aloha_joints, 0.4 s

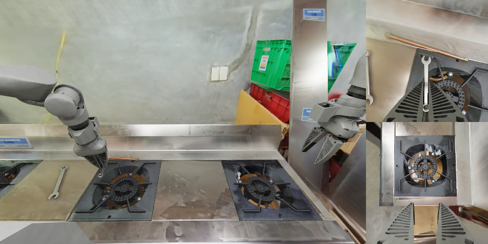R joints 66 -75 -164 -88 22 -1 76, 205 -471 158, 0 14 -99, 100 0 0, 59. L joints -53 68 158 -108 -151 34 46, 235 372 72, 20 5 -98, 23 -97 -1, 9. Base. Camera -222 23 553, 86 0 -50, 0 -100 0
[-0.930, 1.184, 2.766, -1.892, -2.642, 0.599, 0.810, 0.07, 1.158, -1.309, -2.857, -1.542, 0.385, -0.015, 1.334, 0.49, 0.000, 0.000, 0.000]

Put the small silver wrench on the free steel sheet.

[-1.006, 1.285, 2.831, -1.790, -2.568, 0.710, 0.782, 0.00, 1.158, -1.309, -2.857, -1.542, 0.385, -0.015, 1.334, 0.50, 0.000, 0.000, 0.000]
